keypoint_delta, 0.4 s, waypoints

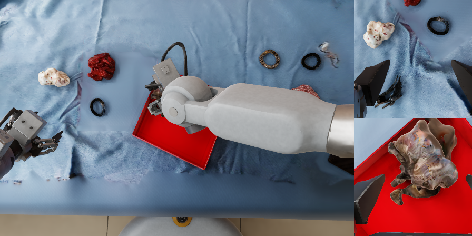R -39 798 212, -15 95 27, 87 0 49, 95. L -341 695 122, 11 85 52, 77 25 -59, 78. Camera 856, -2 98 19, 100 2 0

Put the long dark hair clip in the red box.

R502448493494500498501501503 L467508517481513457510520478
